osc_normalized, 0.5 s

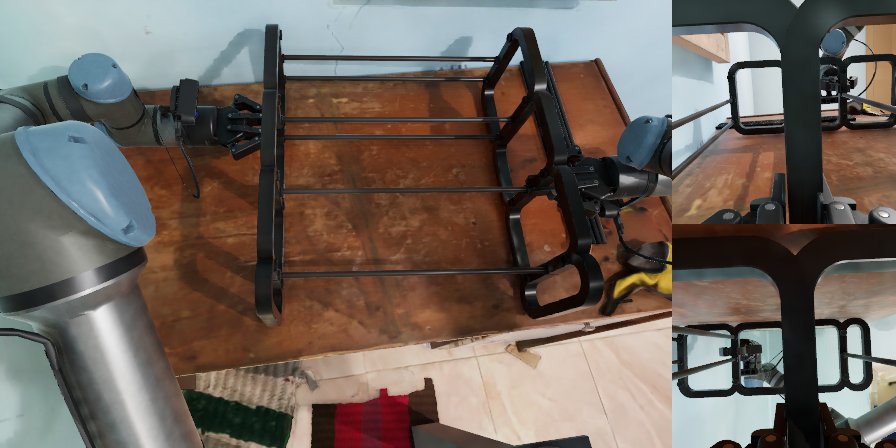R 486 -375 118, 7 98 -18, -100 7 2, 20. L 674 65 81, -9 -100 1, -100 9 -4, 20. Camera 207 42 728, 37 -9 -93, -12 -99 5

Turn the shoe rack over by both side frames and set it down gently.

[0.000, 0.001, -0.022, 0.000, 0.000, 0.000, 1.00, 0.001, -0.007, -0.028, 0.001, -0.005, 0.001, 1.00]
